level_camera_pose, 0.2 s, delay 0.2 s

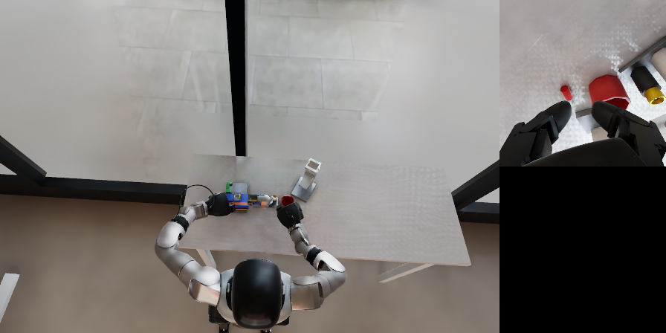R 173 1185 429, 24 87 42, -69 -16 71, 21, tips -11 68 128, -11 97 125, -47 42 59. L -104 1144 441, -1 92 39, 100 0 1, 15, tips 5 72 123, 6 94 129, 45 42 56. Camera 1254, 1 88 48, 100 -1 0
R543796357524587542431484571021t500500500i500500500m500500500 L474786360499592539600500501015t500500500i500500500m500500500

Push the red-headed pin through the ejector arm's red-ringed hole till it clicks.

R548801357538574556423492563028t500501500i500499500 L474786360499592539600500501000i500501500
